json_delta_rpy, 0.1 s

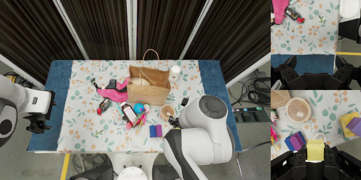R 298 -230 181, -2 0 -100, -39 -92 1, 29. L 329 307 302, 0 0 -100, -100 0 0, 85. Camera 200 -37 872, 38 1 -92, 0 -100 -2

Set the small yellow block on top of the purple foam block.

{"right": {"position": {"x": -2.8, "y": -14.4, "z": 1.2}, "rotation": {"roll": 0.2, "pitch": 0.1, "yaw": -2.2}, "grip": 0.23}}
